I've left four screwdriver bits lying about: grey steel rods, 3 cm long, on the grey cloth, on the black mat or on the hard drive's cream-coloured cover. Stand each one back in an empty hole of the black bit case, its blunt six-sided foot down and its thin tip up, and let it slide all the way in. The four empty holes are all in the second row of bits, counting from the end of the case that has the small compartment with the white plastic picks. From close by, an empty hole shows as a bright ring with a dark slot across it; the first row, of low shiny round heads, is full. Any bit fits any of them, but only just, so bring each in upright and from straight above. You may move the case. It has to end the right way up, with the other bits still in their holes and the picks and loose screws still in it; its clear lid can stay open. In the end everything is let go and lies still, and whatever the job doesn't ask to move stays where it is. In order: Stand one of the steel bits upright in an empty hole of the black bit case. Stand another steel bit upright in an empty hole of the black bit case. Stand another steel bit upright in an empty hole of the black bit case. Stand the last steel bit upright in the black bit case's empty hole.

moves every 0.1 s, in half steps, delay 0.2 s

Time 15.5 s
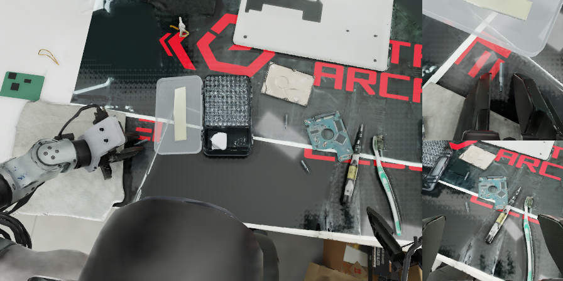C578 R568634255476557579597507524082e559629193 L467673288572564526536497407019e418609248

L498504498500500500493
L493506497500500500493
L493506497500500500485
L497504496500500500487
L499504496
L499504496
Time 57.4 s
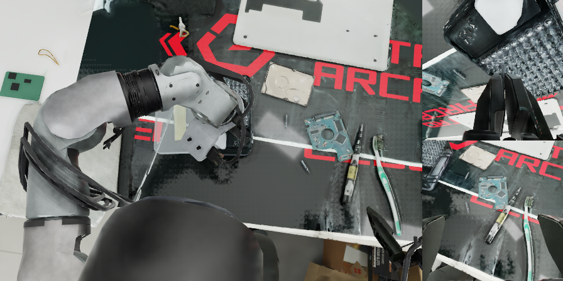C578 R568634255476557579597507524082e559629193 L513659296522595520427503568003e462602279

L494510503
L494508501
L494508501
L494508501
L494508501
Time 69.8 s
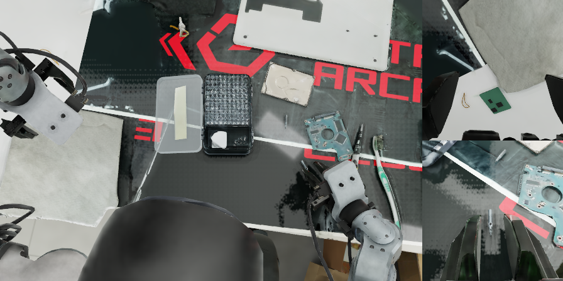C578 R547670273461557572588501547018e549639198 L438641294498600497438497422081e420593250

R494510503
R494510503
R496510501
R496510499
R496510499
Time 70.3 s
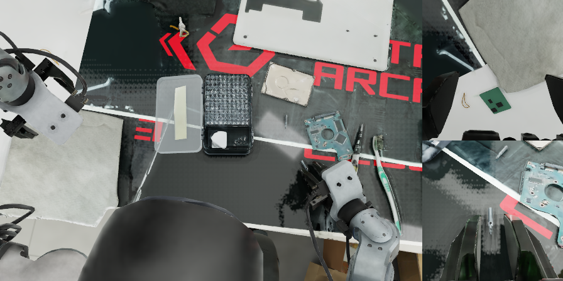C578 R547672273461557572588501547018e549639198 L438641294498600497438497422081e420593250

R496510499
R498510498
R498510498
R496510499
R496510499
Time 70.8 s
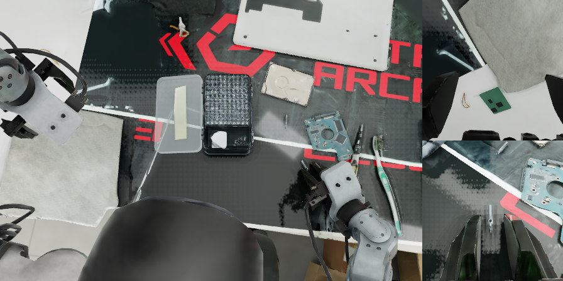C578 R547673273461557572588501547018e548639198 L438641294498600497438497422081e420593250

R496510499
R496510499
R496512499
R495514497
R497516496
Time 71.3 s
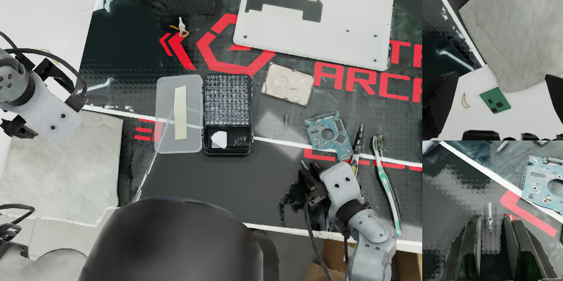C578 R547674274461557572588500548018e548640199 L438641294498600497438497422081e420593250

R500500500500500500500
R500500500
hold
hold
hold
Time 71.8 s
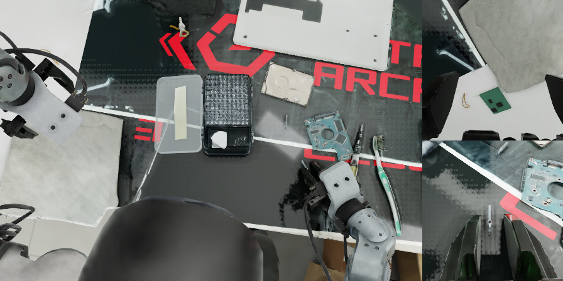C578 R547674274460556573588499548018e548640199 L438641294498600497438497422081e420593250

R500504498500500500494
R501506496500500500494
R501506494
R502508491
R502508491498500500488
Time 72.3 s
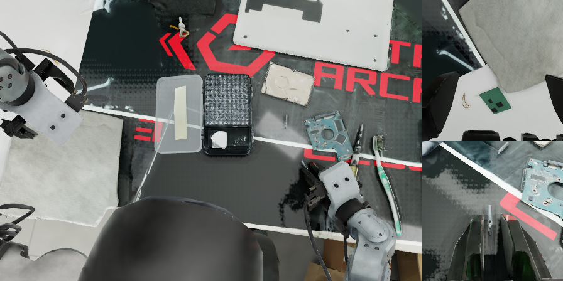C578 R547674274460556573588499548013e548640199 L438641294498600497438497422081e420593250

R503508493498500500488
R503508493
R503508493
R503508493
R503508495
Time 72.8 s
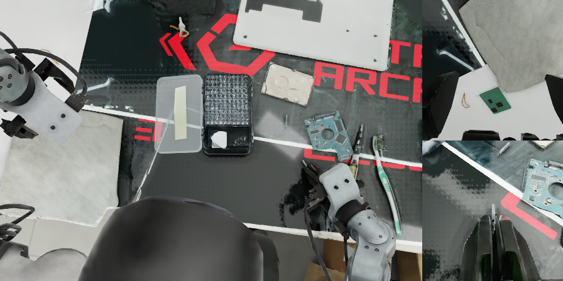C578 R547674274460555573587498549003e548640198 L438641294498600497438497422081e420593250

R501506496
R501506496
R502506498
R502506498
R502504498
R502504498
R502504498
R500484498496500501498
R496462501496496499498
R488450502484476491498
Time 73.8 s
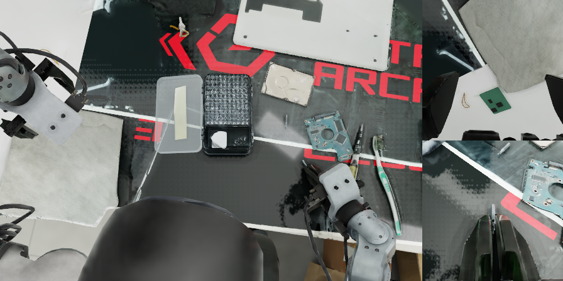C578 R547674274460555573587498549003e549639199 L438641294498600497438497422081e420593250

R479440510476454482498
R474448511469442477498
R467462506467442478498
R466472504469442473498
R468476504470442471498
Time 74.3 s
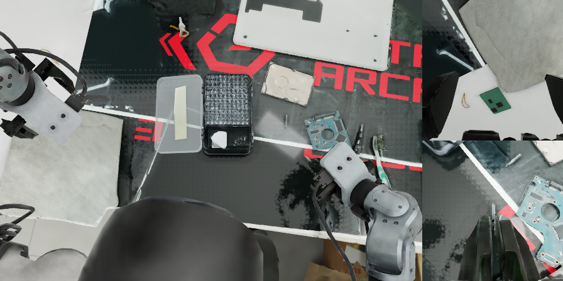C578 R547665275453572551572498569003e561633209 L438641294498600497438497422081e420593250

R472482505471442467498
R474484505473442464498e523426598
R475488507476440462498e508428594
R474490503476440462498
R471494506481440463498
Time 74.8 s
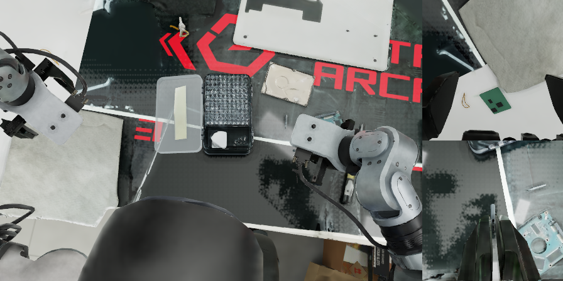C578 R541658278460591514535500594003e570620231 L438641294498600497438497422081e420593250

R476490513486440460498
R475490519492440459498
R473490519494438458498
R471492518496438460498
R472490522501438461498
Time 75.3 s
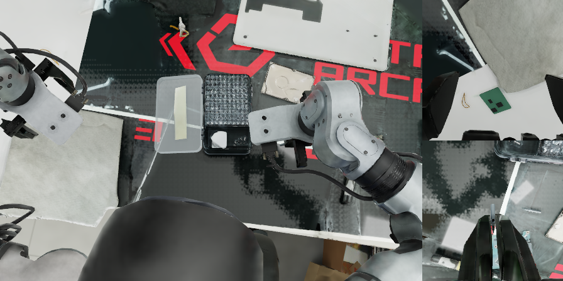C578 R535654282488599492490507599003e564608249 L438641294498600497438497422081e420593250

R470490526505440462498
R467490531509438464498
R464488535514438467498
R463488542518436468498
R460490546519436472498
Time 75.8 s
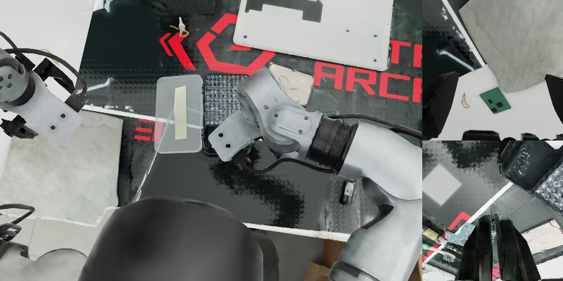C578 R526654286519598494448515584003e551599261 L438641294498600497438497422081e420593250

R456490549520434476498e440466517
R461498544517448483498e445468512
R468508535512464488498
R484508521505484495498
R491494518506492499498
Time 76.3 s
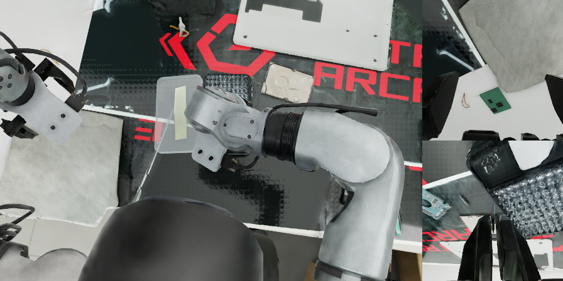C578 R517655294534592517419519555003e540595265 L438641294498600497438497422081e420593250

R496486513504496501498
R496486513
R494486511
R494486511
R494488509
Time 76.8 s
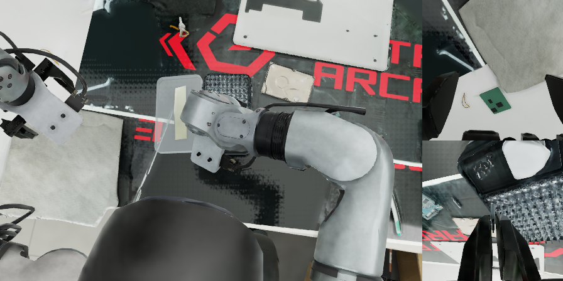C578 R516656295534592519417520552003e538595266 L438641294498600497438497422081e420593250

R495490507
R497494505
R498496502
hold
hold
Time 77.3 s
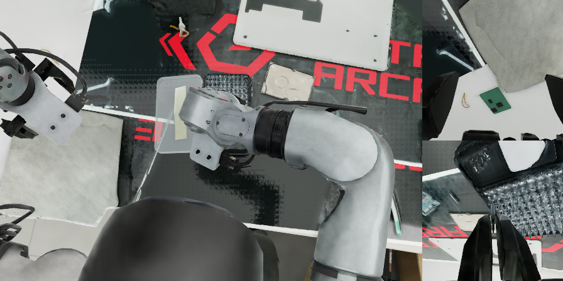C578 R515655296533592520416519551003e537595266 L438641294498600497438497422081e420593250

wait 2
R500502502
R499504504
R497506507
R497508507e482486501
R499510504e480484502
R504512499
R506516499
